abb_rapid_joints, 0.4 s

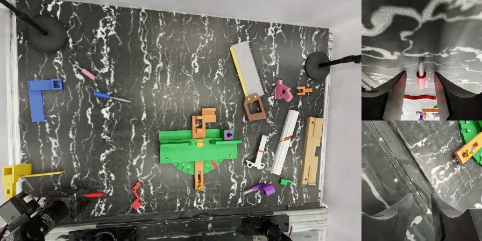R joints 113 84 44 -30 55 35, 15 -16 79, 68 50 -54, 73 -52 44, 27. L joints 39 83 40 -52 8 -51, 157 368 14, 1 -17 -99, 100 1 0, 38. Camera 458 179 723, -6 -18 -98, 2 -98 18
T_ROB_R: MoveAbsJ [112.7,84.2,44.3,-30.1,55.1,35.0], vmax, fine, tool0;
T_ROB_R: g_MoveTo 27.2;
T_ROB_L: MoveAbsJ [39.5,83.4,39.7,-52.0,7.7,-50.7], vmax, fine, tool0;
T_ROB_L: g_MoveTo 37.8;

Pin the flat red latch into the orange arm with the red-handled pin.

T_ROB_R: g_MoveTo 27.4;
T_ROB_L: MoveAbsJ [38.8,83.8,39.7,-51.9,7.6,-51.5], vmax, fine, tool0;
T_ROB_L: g_MoveTo 34.3;
